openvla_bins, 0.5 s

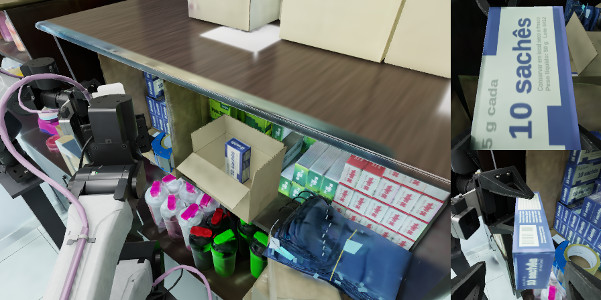R -223 -48 586, -39 -39 83, 92 -24 32, 58. L -274 -97 699, 94 21 -26, 0 79 62, 63. Camera 611, -1 -76 -65

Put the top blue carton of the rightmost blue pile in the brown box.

123 131 124 126 127 201 198 128 128 128 128 128 128 168
